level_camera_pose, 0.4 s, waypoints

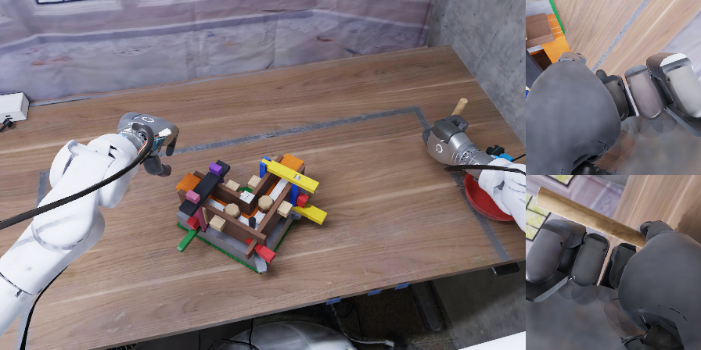R 465 802 682, 45 31 84, 87 7 -49, 12, tips -28 -147 244, -28 -169 247, -8 -135 151, 11 -139 143, 32 -146 135. L -189 669 490, -5 99 13, -4 -13 99, 23, tips -21 151 239, -20 180 239, 0 141 147, 18 144 139, 35 150 128. Camera 883, 0 83 56, 100 0 0
R616701420545531584587507451012t500500500i500500500m500500500r500500500l500500500 L453667373495599513496487599023t500500500i500500500m500500500r500500500l500500500

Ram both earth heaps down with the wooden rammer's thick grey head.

R616703420544532584587506452000t499501501 L453667373495599512497488599025t500501499i500499500
